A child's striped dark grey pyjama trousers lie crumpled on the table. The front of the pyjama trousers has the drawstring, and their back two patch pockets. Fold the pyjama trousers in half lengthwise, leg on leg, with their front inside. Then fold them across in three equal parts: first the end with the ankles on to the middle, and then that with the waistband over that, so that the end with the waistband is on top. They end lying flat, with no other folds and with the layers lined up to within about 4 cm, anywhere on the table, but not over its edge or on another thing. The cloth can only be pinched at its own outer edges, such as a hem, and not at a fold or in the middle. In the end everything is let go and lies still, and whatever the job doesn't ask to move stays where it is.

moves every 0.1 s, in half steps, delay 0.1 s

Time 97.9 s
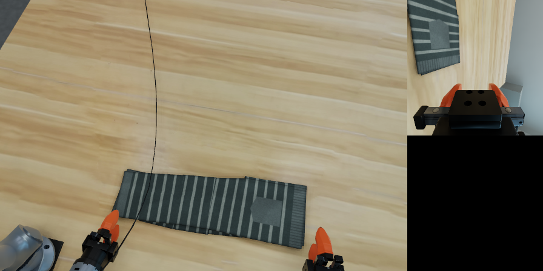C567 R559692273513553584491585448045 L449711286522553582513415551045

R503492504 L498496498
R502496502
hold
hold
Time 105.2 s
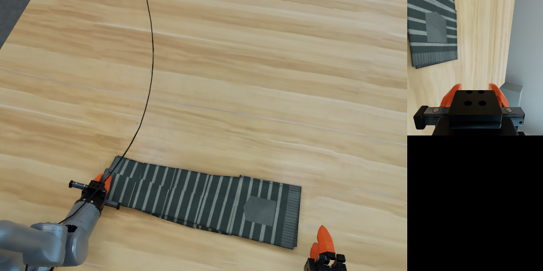C567 R559691274513553584491585448045 L435727317508561579404484522012

L481488519503504508490
L481486519502502510490
L481486521501502508490
L483486521503502508490
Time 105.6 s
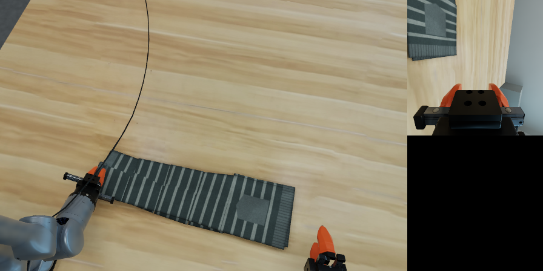C567 R559691274513553584491585448045 L432724321506560580406477525012

L481488517503502508490
L488492512
L471472535504506513490
L455452560506512525490
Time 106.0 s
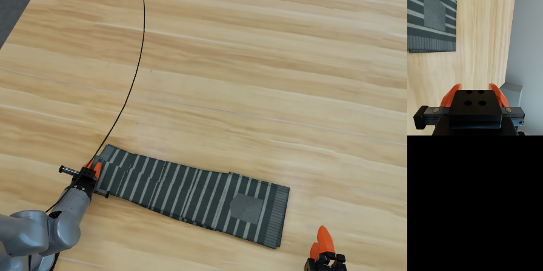C567 R560691274513553584491585448045 L429721325505559581409470528012

L463464543506502511490
L482486513504494499490
hold
hold
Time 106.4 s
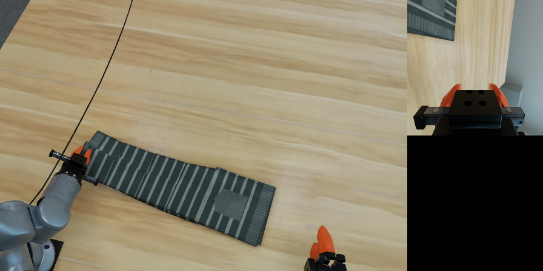C567 R560691274513553584491585448045 L424716331503557582412462529012

hold
hold
hold
L529470491504504510490
L559440480505508519490
